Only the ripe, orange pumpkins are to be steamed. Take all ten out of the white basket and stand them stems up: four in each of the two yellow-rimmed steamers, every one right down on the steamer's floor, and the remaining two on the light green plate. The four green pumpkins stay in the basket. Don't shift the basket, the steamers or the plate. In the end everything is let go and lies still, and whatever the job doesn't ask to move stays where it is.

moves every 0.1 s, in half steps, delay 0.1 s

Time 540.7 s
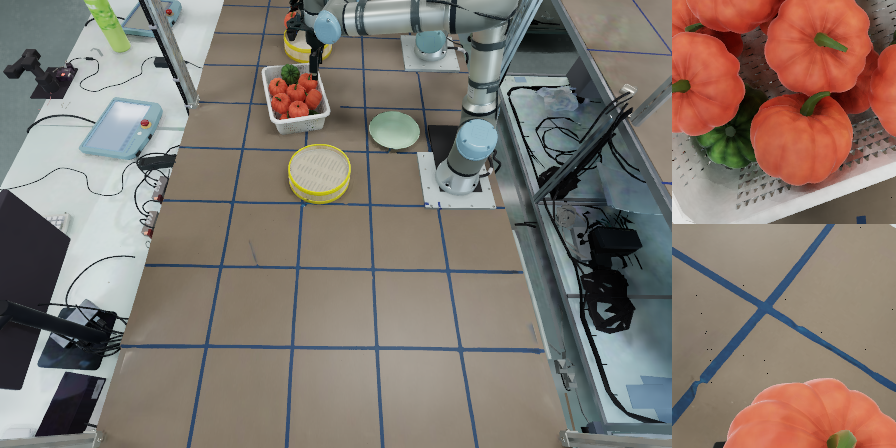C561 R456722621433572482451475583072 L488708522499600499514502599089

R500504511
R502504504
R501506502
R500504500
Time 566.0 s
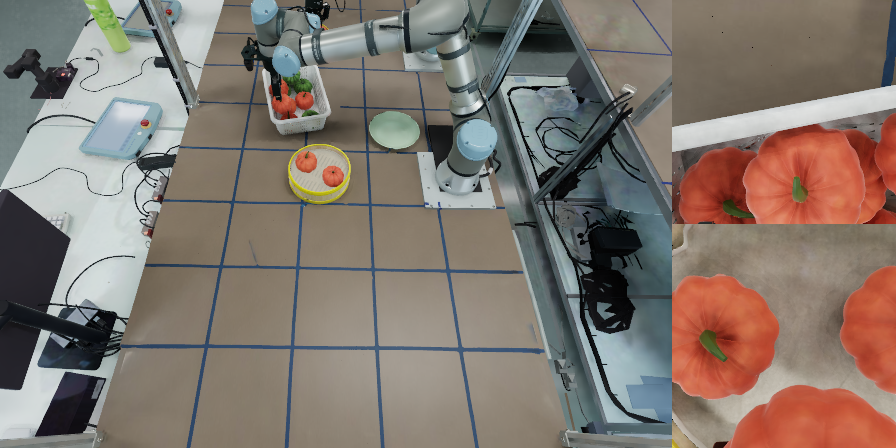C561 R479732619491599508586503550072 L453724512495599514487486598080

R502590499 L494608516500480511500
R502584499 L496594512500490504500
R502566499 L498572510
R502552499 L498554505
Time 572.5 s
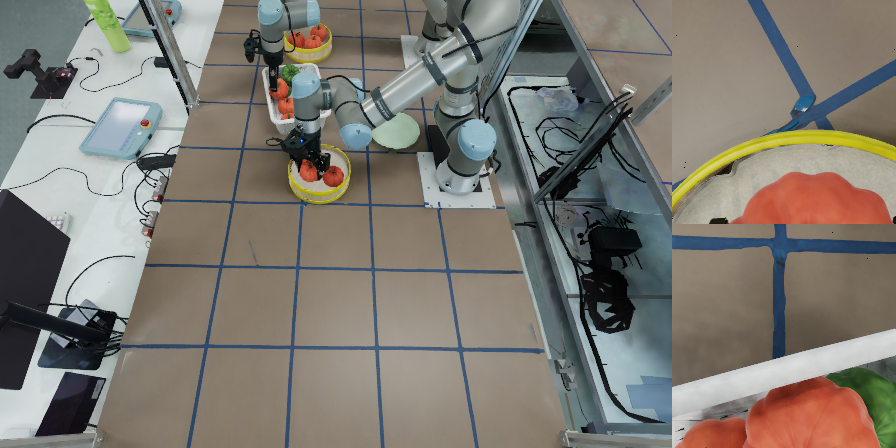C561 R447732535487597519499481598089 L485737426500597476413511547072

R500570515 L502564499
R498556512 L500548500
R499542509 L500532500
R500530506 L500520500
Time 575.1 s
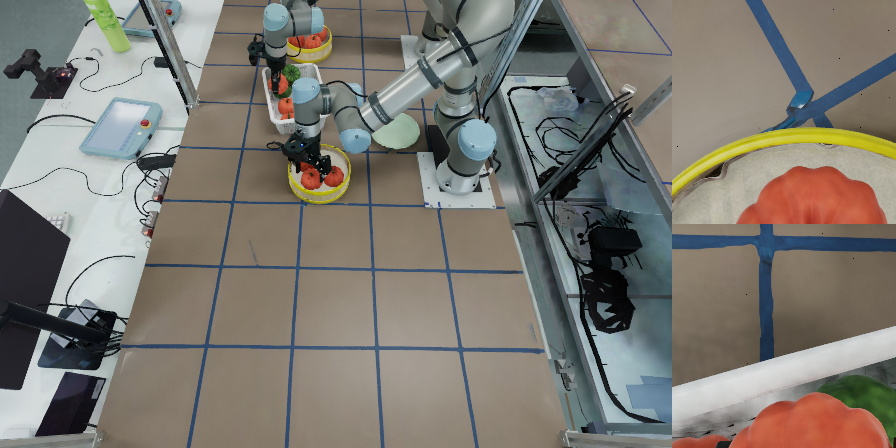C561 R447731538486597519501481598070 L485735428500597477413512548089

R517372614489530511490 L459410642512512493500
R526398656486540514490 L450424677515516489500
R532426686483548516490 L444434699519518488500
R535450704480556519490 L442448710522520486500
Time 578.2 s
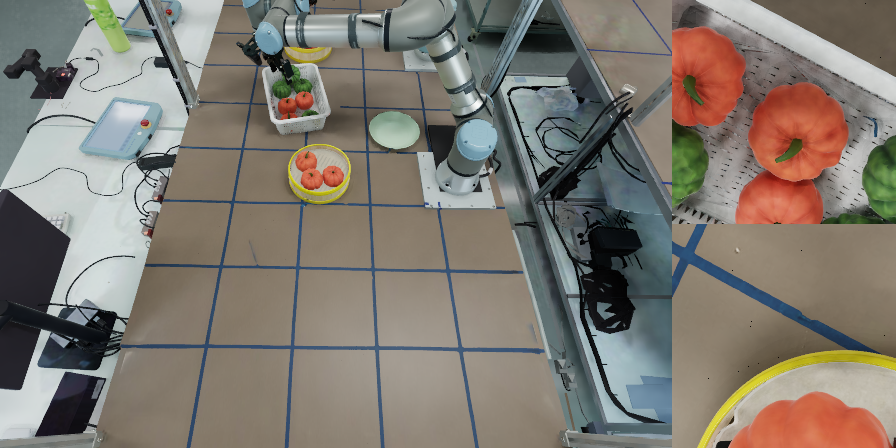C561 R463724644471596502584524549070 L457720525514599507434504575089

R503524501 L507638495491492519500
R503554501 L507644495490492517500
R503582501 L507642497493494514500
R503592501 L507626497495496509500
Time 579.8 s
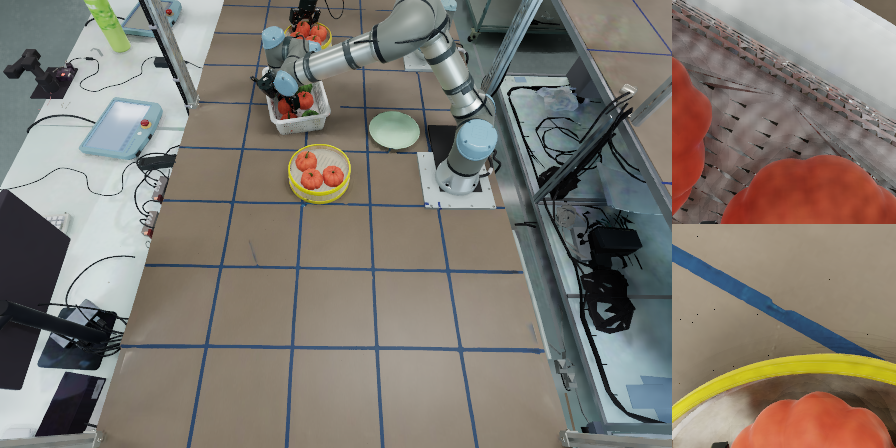C561 R464745644471596502583524550088 L458753524505600503431502572072

L501500497500500500474
L501500497500500500474
L501500497500500500475
hold
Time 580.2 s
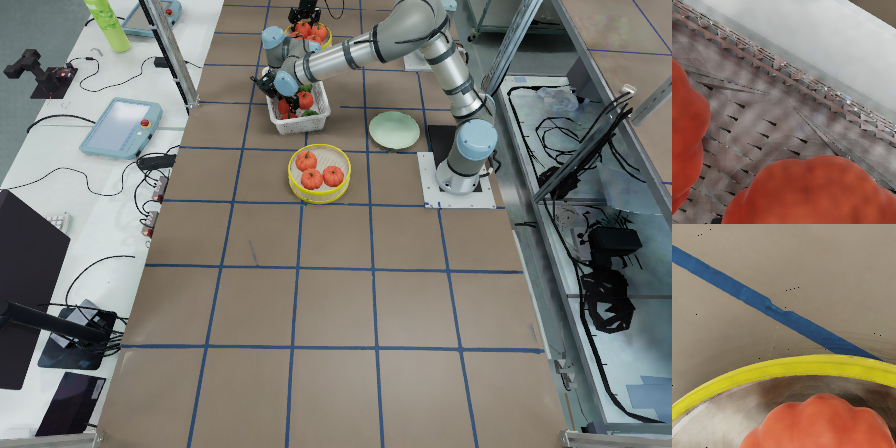C561 R464745644471596502583524550089 L458753524505600503431501572071

R502486499 L501488497
R503472501 L501476497
R507440501 L503442497
R510412502 L501408497
R509396479501498497500 L510366478500496500490
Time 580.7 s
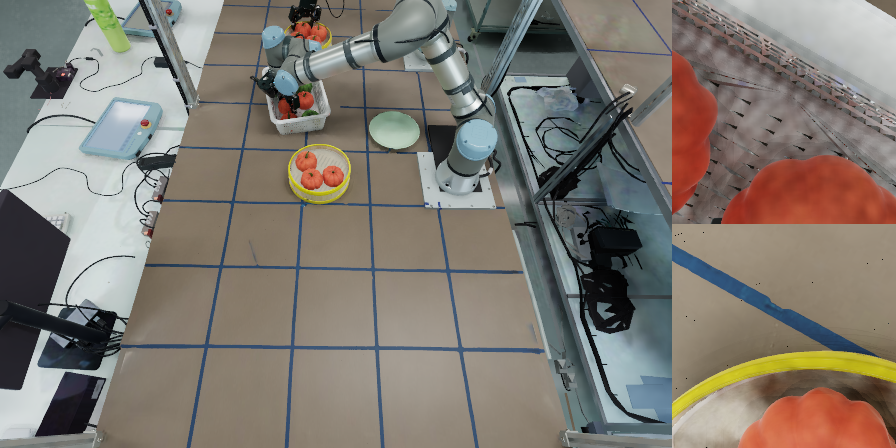C561 R465741644471596502584524550089 L458750524505600502431502572070

R509388453500496496500 L524340458500494500490
R508390404502494488500 L546344418500490500490
R508396362500492485500 L567356385500488500490
R506406326500490478500 L587388354502486499490
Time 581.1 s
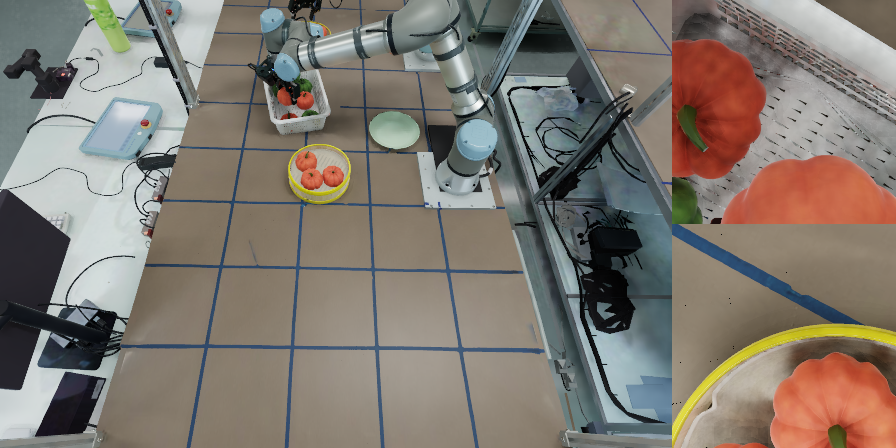C561 R466729637474597502583521551089 L462733518505600503429502570071

R508414304501488476500 L600416333502486499490
R508424289501486471500 L608446321502486499490
R507432283500486470500 L614468316502484499490
R507442276500484468500 L615484314502484499490
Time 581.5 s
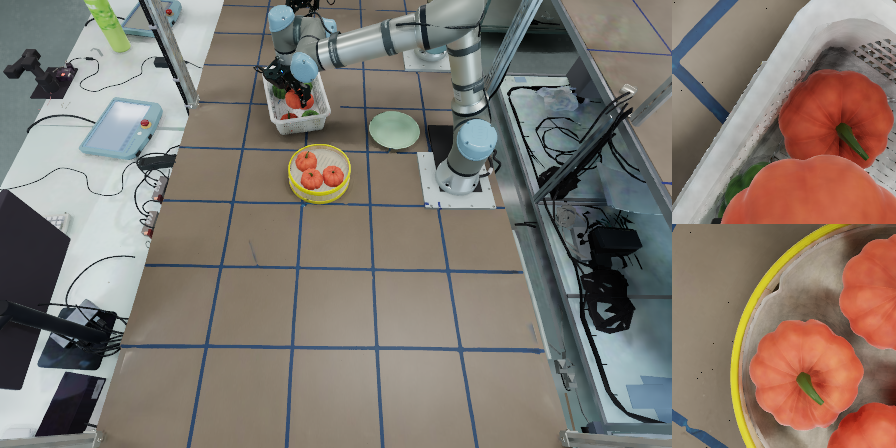C561 R466719613485599501583512555089 L474724498506600503425502566070

R508452274499484466500 L615496314502484499490
R509460271498484464500 L615504314502486499490
R509468271498484464500 L615510314500486500490
R510476268498484464500 L606512328500488500490
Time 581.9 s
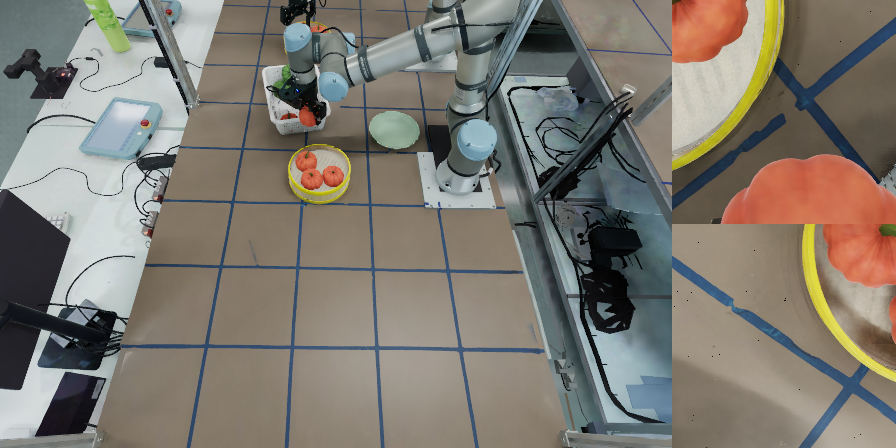C561 R467713586499600499580501560089 L487724475506600504421502561070

R510484268497484467500 L597510343500490500490
R509494267496484469500 L576506375500492500490
R510502268497486471500 L558504405
R509514286496488476500 L537500439
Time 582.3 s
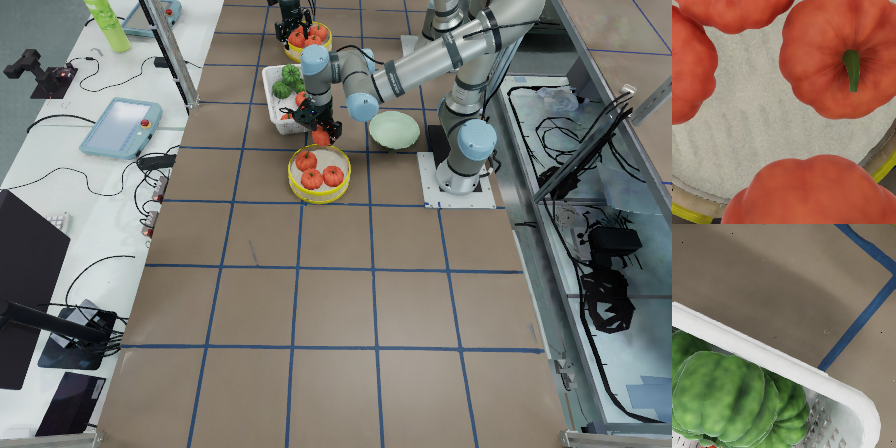C561 R468711559513599498575491566089 L498725457506600505419502558071

R508522304497490477500 L522498465
R507524345498492484500 L511498480
R505524381497494488500 L507496491
R505518422500496494500 L502496495
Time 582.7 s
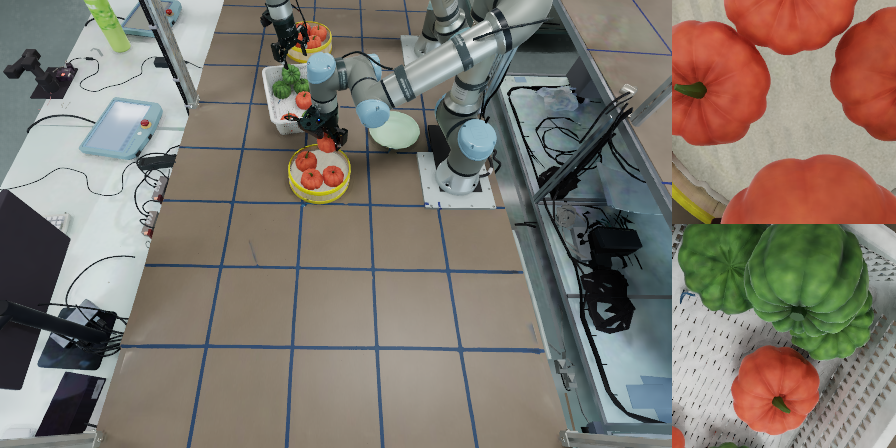C561 R469713537522598498571485569089 L501725453506600505418502557071

R502512454 L501496497
R500506474
R501504487
R499502492
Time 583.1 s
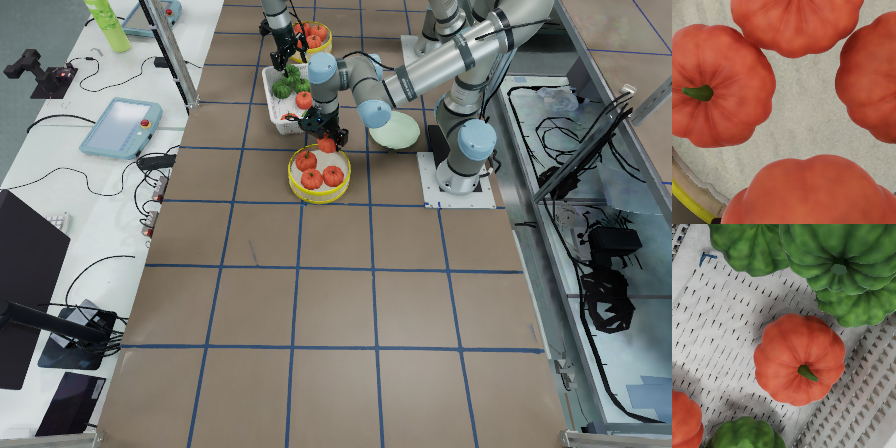C561 R469715532523597498571484569089 L501725452506600505418502557071

R500502496
hold
hold
hold
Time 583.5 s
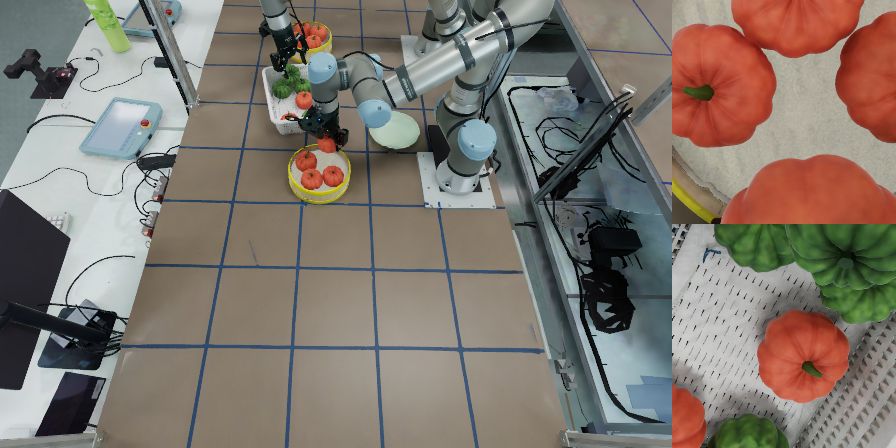C561 R469715531523597498570484569089 L501725453506600505418502557071

hold
R502510504
R502520504
R508550508
R510576509
R517614510 L501514502
R522644512 L500524504500496500490
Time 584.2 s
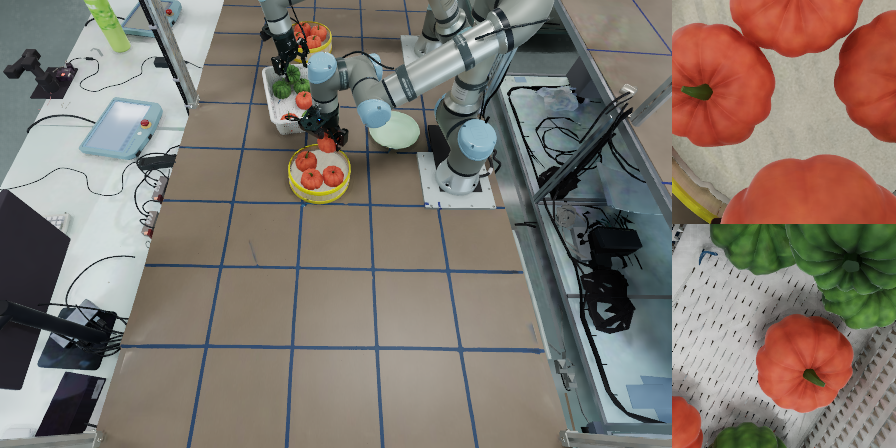C561 R470721531523597498570485569089 L501725453506600505418502557071

R524652512 L500556504
R526650511 L500582504500494500490
R524630510 L502594504
R520610507 L502596504
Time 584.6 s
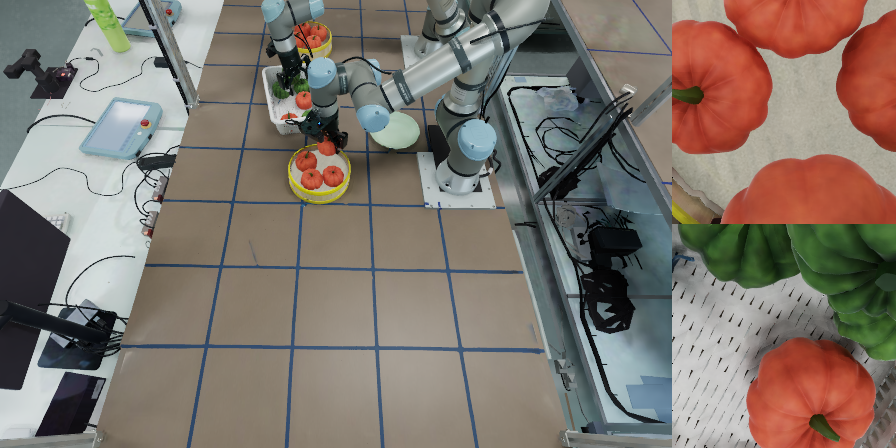C561 R473739533523597498570485569089 L501732453506600505417502556071

R518590506 L503588503
R515576505 L503580501
R512558504 L503564501
R510544502 L501548502
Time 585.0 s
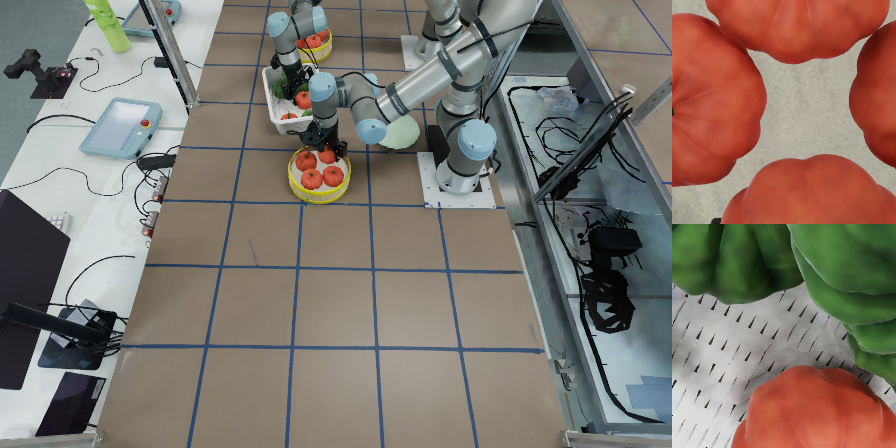C561 R475750533523597498570485569089 L501743453506600505417502555071

R505528502 L501532502
R505518502 L501520502
R503510501499500498460 L501512502500500500520
R503508501499500498460 L500506500500500500520
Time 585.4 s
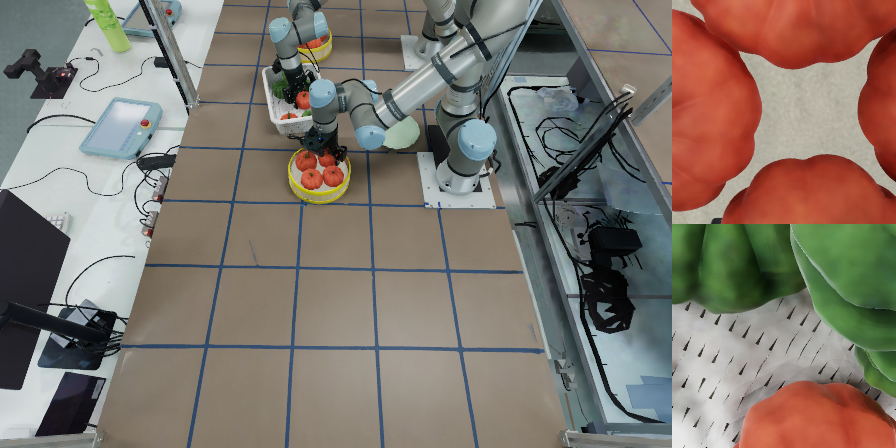C561 R475753533523597498570485569089 L501746453506600505417502555070

R503504501499500498460 L502504499500500500520
R501504502 L502502499500500500520
R501502502500500500469 L502502499500500500518
R501500502500500500473
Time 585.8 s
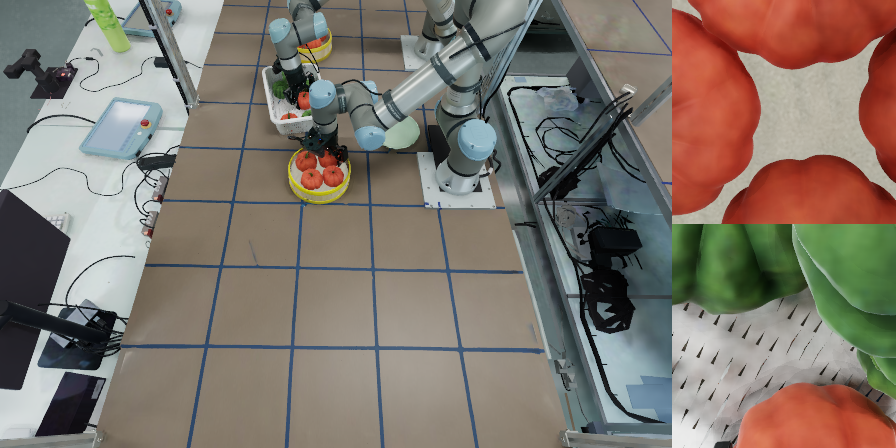C561 R475753533524597498570485569071 L501746453506600505417502555090

R501498502500500500473
R501498502500500500473
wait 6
R501486502 L498486501
R501474502 L498472501
R501436502 L498434501
R498402501 L497398499
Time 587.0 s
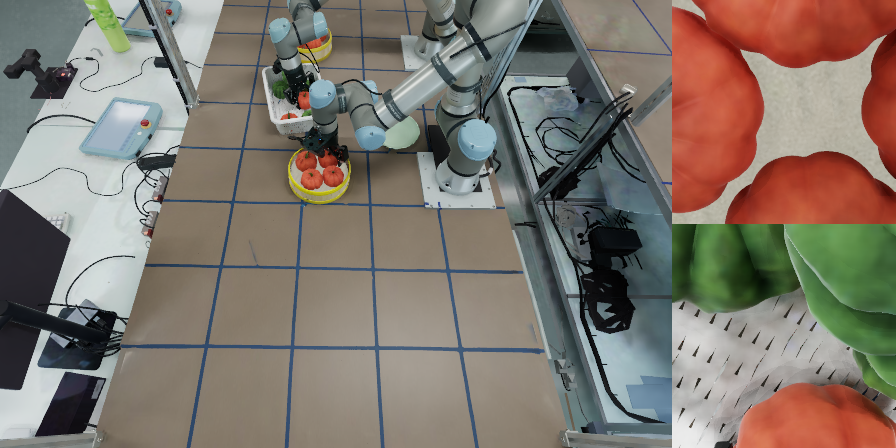C561 R476752533524597498570484569071 L501745453506600505417503555089

R500362500 L496354500
R504336498 L496320500
R540336488 L496312500
R574344476 L497312499
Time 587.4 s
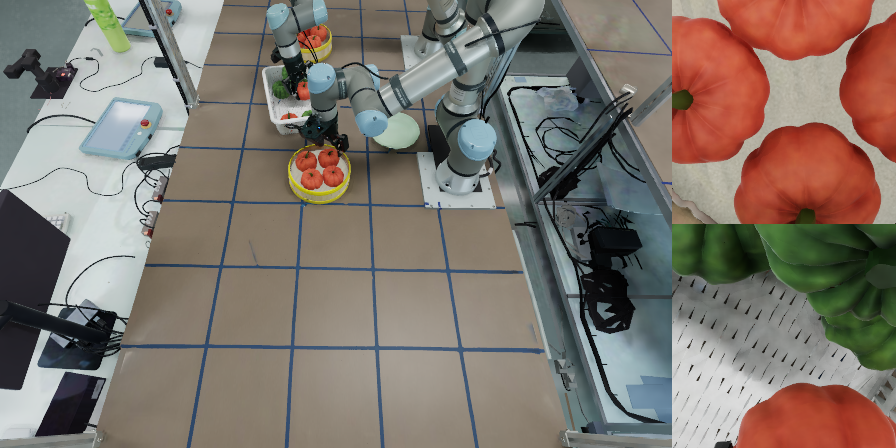C561 R477734533524597498570484569071 L500724453506600505417503555089

R622378460 L499346498
R659406449 L500378500
R688444442 L500420500
R703468437 L500452500
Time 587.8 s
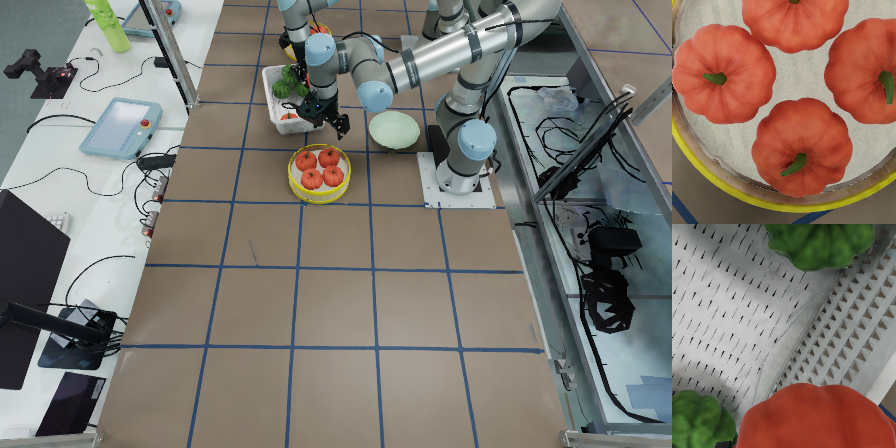C561 R491722528524597498570484569071 L500710453506600505417503555089

R709492435 L500474500
R713508433 L500486500
R715522433500498500490 L500494500
R715530433
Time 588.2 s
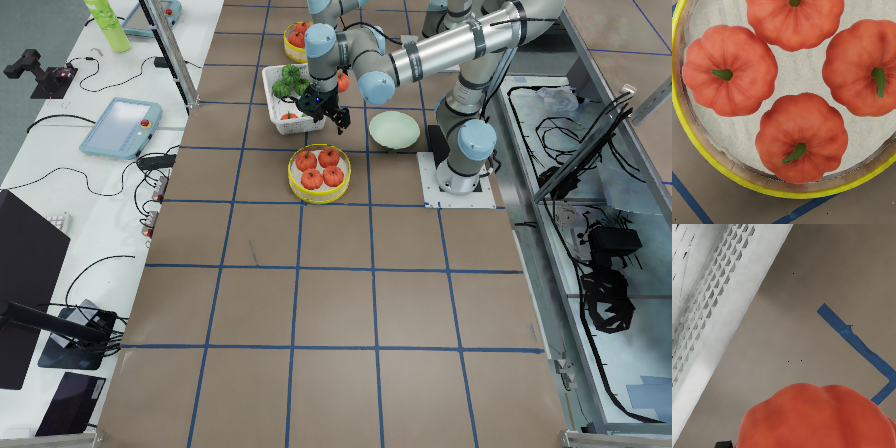C561 R516722520524597498570484569071 L500706453506600505417502555089

R713540435
R710548437 L500504500
R692552442 L500504500
R675552447 L500504500
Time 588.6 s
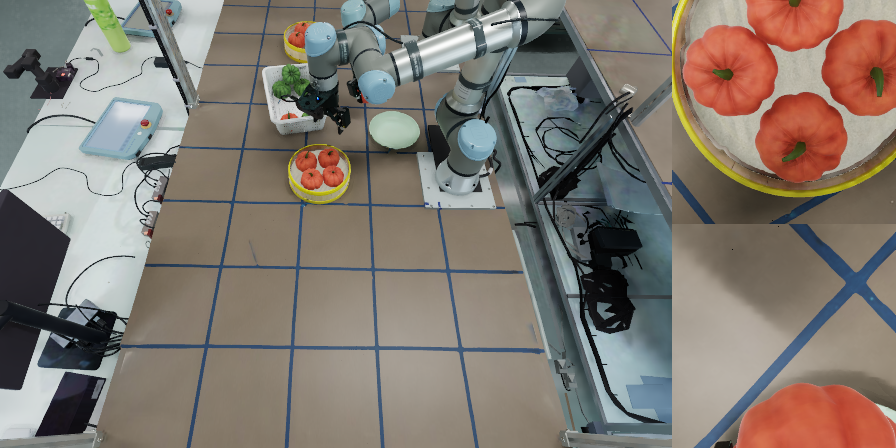C561 R542727512524597498570484570071 L500706453506600505417502555089

R637544459 L500504500
R604534470
R568522481
R538512488
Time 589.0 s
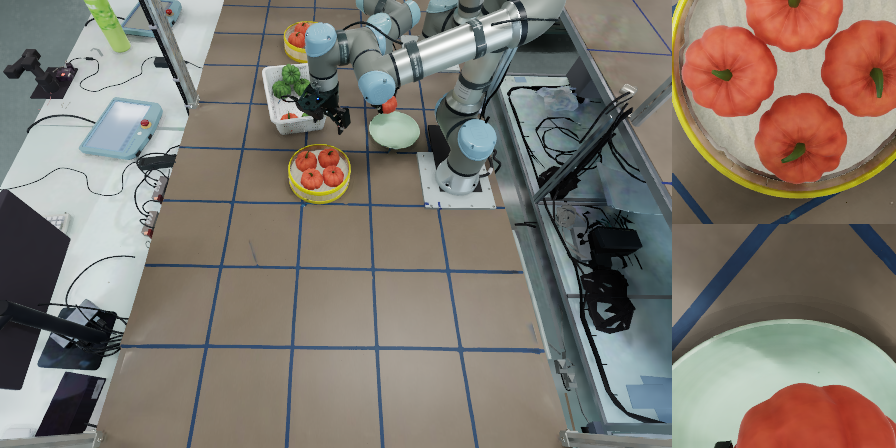C561 R557733508524597498570484570071 L500706453506600505417502555089

R521504493
R509500496
R506498498
hold
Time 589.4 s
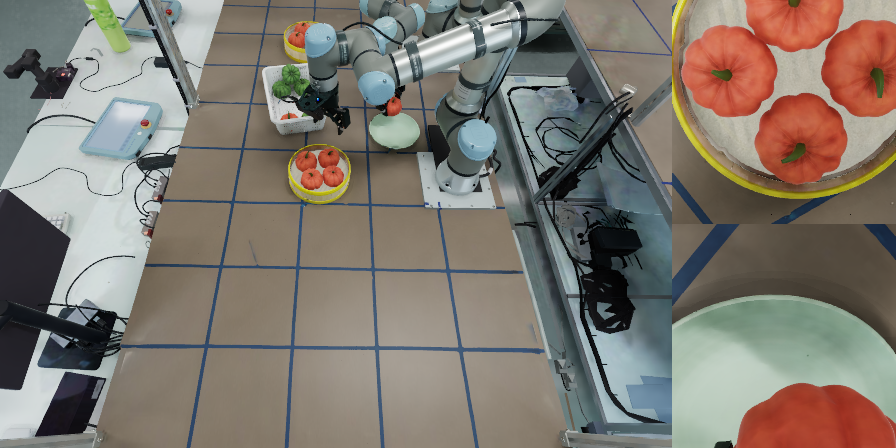C561 R560734507524597498570484570071 L500707453506600505417502555089

hold
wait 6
R496512502
R496520502
R496546502
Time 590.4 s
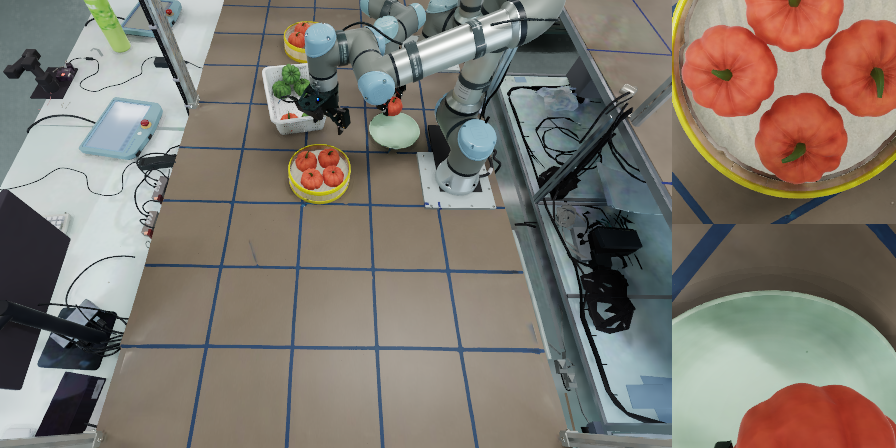C561 R560734507524597498570485570071 L500706453506600505417502555089

R496568502
R498578501
R498582501
R499578503
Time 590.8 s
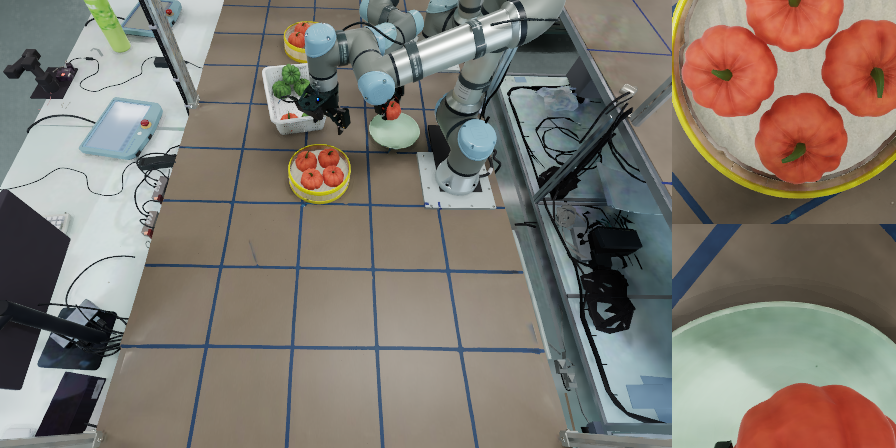C561 R560741507524597498570485570071 L500706453506600505417502555089

R501572502
R501556502
R501544502
R501528502
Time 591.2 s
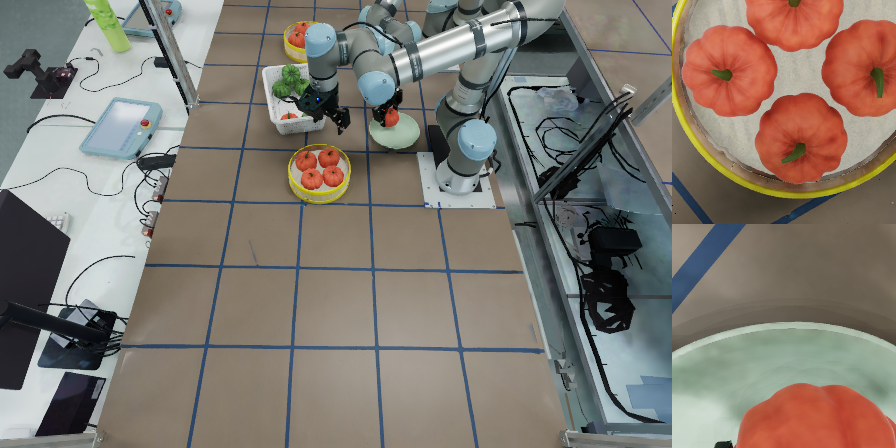C561 R560749507524597498570485570071 L500706453506600505417502555089

R501518502
R500512500500498500518
R498510501500498500518
R498508501500498500518
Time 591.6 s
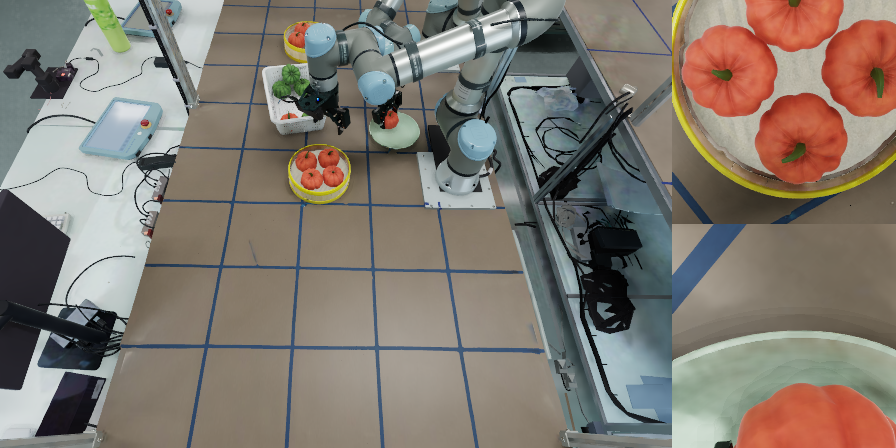C561 R560750507524597498570485570071 L500706453506600505417502555089

R501506502500498500518
R501504502502500499515
hold
hold
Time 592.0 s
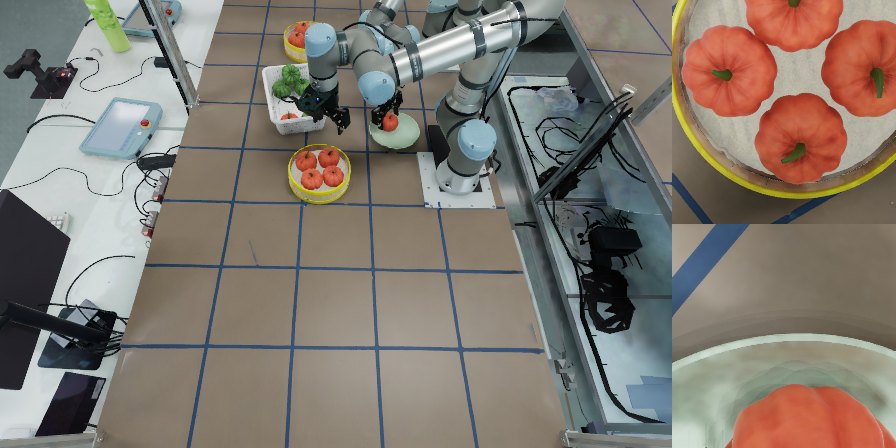C561 R560751507524597498569485571089 L500706453506600505417502555089

hold
hold
hold
hold
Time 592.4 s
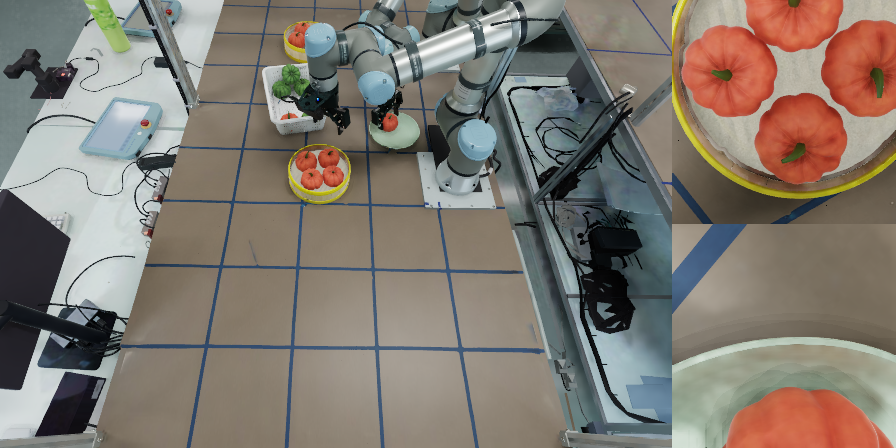C561 R560751507524597499569484570089 L500706453506600505417502555089

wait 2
R497486499
R497474499
R491446499499498503500
R484418498
R446400501494498507500
R412390502491496510500
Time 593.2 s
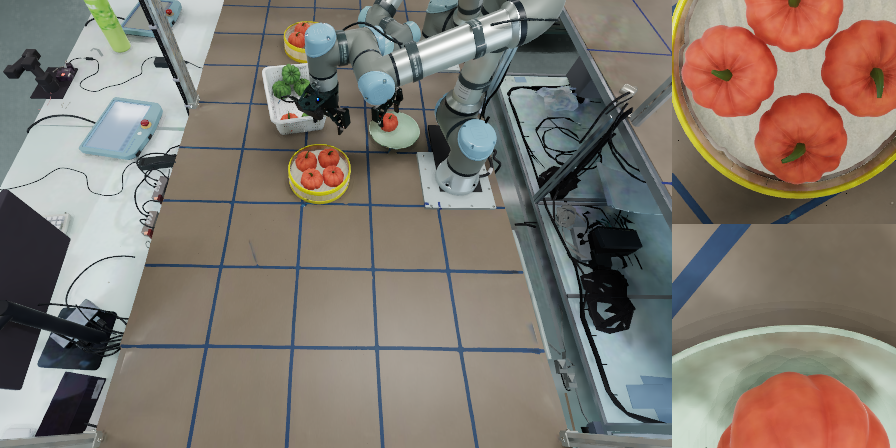C561 R558745507524597498569484571089 L500706453506600505417502555089

R367390503487496516500
R336396505485494521500
R310404507483492527500
R298412508482492529500
